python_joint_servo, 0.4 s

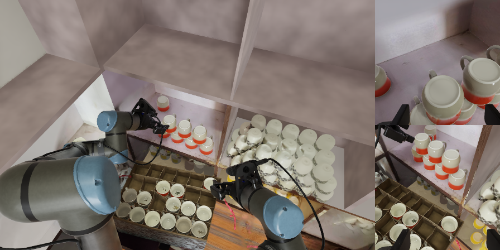R joints -41 -75 -131 -20 83 8, 454 -40 273, 56 43 -71, 61 -80 0, 87. L joints -65 -112 -114 -9 52 45, 702 297 162, 67 -40 -63, -54 -84 -4, 87. Camera 80 -20 1002, 59 19 -78, 30 -95 0
right.servo_j([-0.718, -1.317, -2.292, -0.356, 1.446, 0.145])
right.gripper.move(0.087)
left.servo_j([-1.143, -1.954, -1.984, -0.162, 0.905, 0.791])
left.gripper.move(0.087)

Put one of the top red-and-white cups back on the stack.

right.gripper.move(0.088)
left.servo_j([-1.146, -1.947, -1.998, -0.131, 0.919, 0.762])
